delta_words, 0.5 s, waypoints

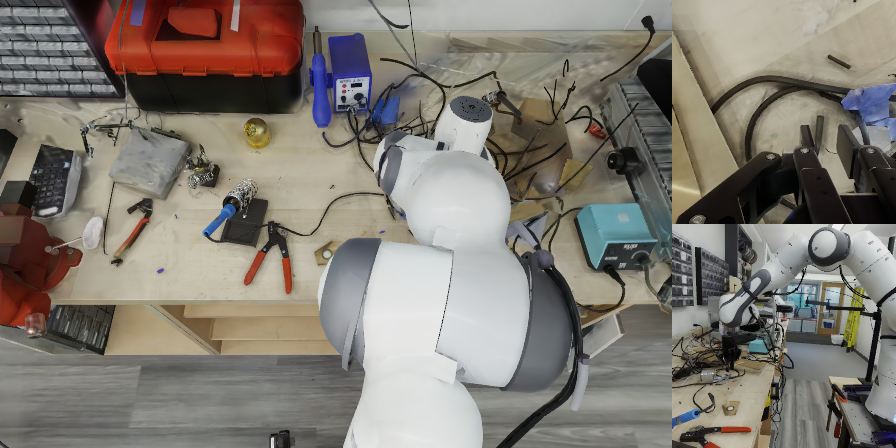R 217 892 488, -1 100 -1, -87 -1 50, 24. Camera 936, 0 89 45, 100 0 0

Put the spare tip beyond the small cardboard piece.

R right 3 down 14 away 12 cw 2 close 1
